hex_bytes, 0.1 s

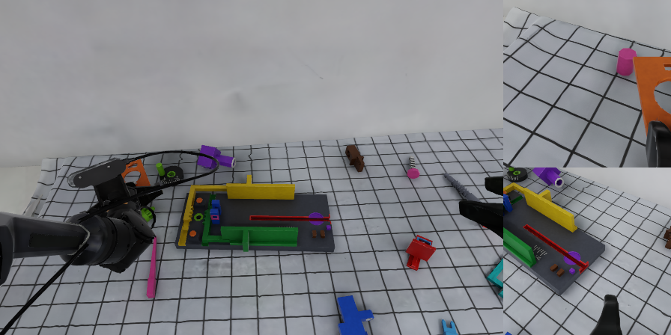R 301 341 261, -51 52 69, 80 0 59, 59. L -279 478 401, -40 46 80, 89 -2 45, 10. Camera 577, -3 72 69, 100 4 0

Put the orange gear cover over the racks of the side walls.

8008008008008008006627EB8457BB7A77FA82FFFF
